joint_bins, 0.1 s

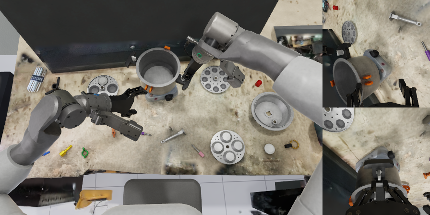R joints 122 21 -129 -74 -96 -50 -44, 510 -82 171, 11 23 -97, -91 41 0, 14. L joints -46 52 39 -120 9 11 -72, 417 74 157, 34 -58 -74, -61 46 -64, 72. Camera 146 0 849, 34 0 -94, 0 -100 0

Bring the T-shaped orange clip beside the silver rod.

128 128 128 128 128 128 128 48 115 130 146 128 132 119 127 255
